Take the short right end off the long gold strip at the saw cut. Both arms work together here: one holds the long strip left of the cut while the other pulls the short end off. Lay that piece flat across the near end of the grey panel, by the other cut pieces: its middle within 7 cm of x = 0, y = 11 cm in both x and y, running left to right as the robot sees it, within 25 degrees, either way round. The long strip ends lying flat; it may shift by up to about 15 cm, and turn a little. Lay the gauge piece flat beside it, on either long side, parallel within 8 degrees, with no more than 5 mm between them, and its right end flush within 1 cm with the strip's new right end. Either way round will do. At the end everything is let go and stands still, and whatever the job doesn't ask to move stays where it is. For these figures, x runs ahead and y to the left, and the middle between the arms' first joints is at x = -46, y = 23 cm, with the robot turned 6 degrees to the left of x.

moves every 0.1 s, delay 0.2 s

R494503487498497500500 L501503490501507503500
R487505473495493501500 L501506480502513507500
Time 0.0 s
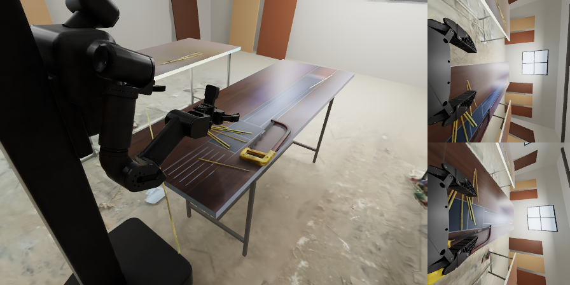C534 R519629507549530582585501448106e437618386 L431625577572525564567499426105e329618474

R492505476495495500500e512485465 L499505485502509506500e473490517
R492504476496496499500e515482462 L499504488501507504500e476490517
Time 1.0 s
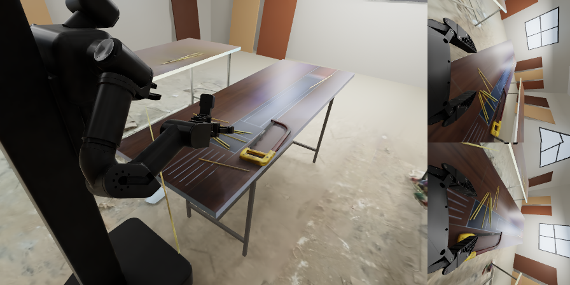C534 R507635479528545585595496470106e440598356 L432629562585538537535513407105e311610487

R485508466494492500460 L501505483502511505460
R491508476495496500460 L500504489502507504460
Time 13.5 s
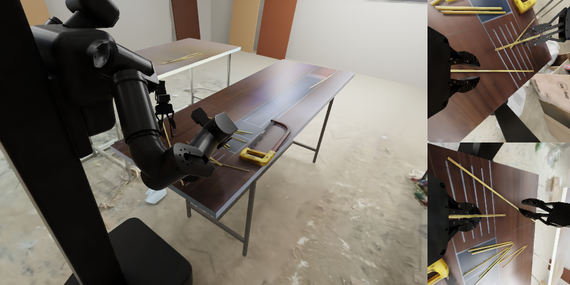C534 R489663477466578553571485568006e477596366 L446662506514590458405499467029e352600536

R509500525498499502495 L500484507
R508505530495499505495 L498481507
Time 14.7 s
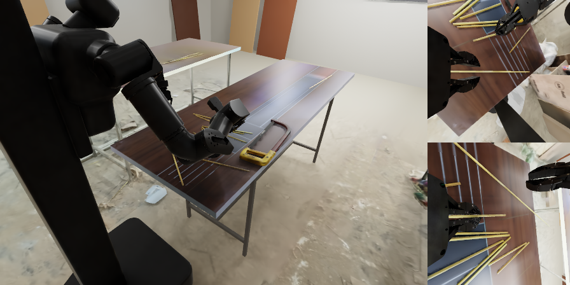C534 R495668505455579542569501572006e488606400 L445650511514590459406500467029e351595540

R503507507
R502505506
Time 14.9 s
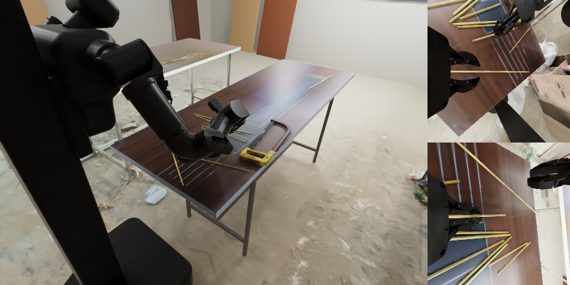C534 R496670506455579542569501572006e488606402 L445650511514590459406500467029e351595540

R502505505
R502505505
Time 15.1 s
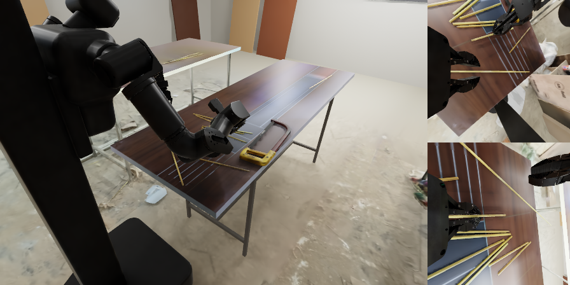C534 R496671507455579542569501572006e488607403 L445650511514590459406500467029e350595540

R502505505
R502503504500500499514
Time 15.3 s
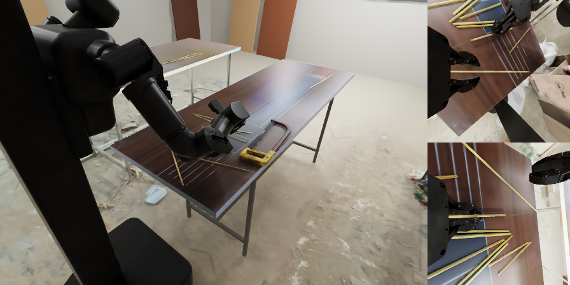C534 R496672508455579542569501572006e488607404 L445650511514590459406500467029e351595541

R502501502500500499514
R501500501501500500511
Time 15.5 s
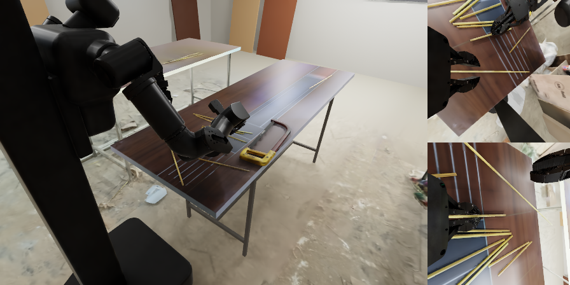C534 R496673509455579542569501572007e488607405 L445650511514590459406500467029e351595541

R501500501500500500505
hold
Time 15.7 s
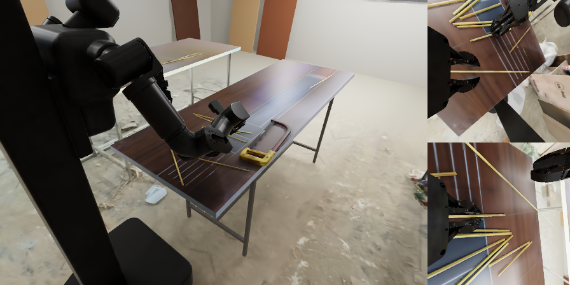C534 R496673509455579542569500572017e488607405 L445650511514590459406500467029e351595541

hold
hold
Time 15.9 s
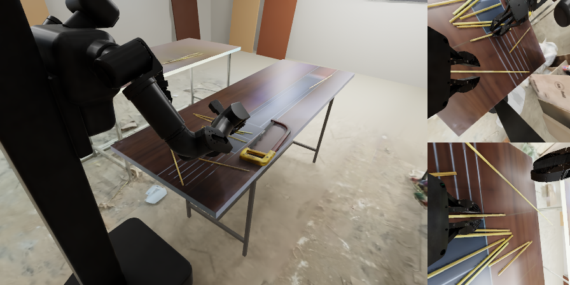C534 R496673509455579542569501572019e488607406 L445650511514590459406500467029e351595541

hold
hold
